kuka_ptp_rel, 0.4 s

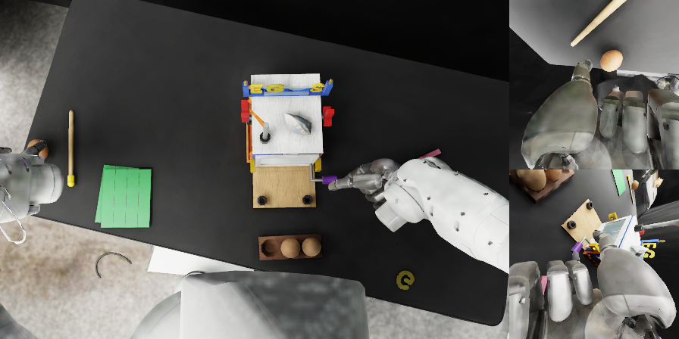R joints 117 -29 -65 91 8 -2 -22, 387 -111 104, -40 68 -62, -38 49 78, 51, tips -52 -66 200, -49 -127 201, -24 -78 96, -5 -82 91, 16 -87 80. L joints 101 -56 -78 84 42 -50 5, 303 599 68, 37 6 -93, -42 90 -11, 70, tips -54 56 200, -53 139 200, -25 77 99, -5 79 94, 14 83 85. Camera 245 48 1012, 15 4 -99, 24 -97 0

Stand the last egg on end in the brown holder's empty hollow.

R: PTP_REL {A1 -4.11, A2 4.87, A3 0.24, A4 -10.41, A5 -19.59, A6 6.43, A7 13.76}
R: GRIP(53.9)
L: GRIP(72.1)
